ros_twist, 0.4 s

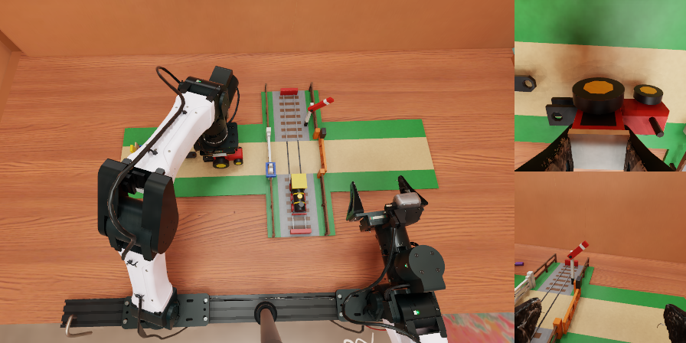R 245 -226 183, 99 9 -5, 9 -99 5, 96. L 377 124 81, -1 1 -100, 5 -100 -1, 37. Camera 61 35 795, 34 -1 -94, -3 -100 0

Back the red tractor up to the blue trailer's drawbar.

right_twist: {linear: {x: 0.000, y: 0.000, z: 0.000}, angular: {x: 0.00, y: 0.00, z: 0.00}}
right_gripper: {position: 0.096}
left_twist: {linear: {x: 0.009, y: 0.011, z: -0.023}, angular: {x: 0.01, y: 0.00, z: -0.03}}
left_gripper: {position: 0.026}
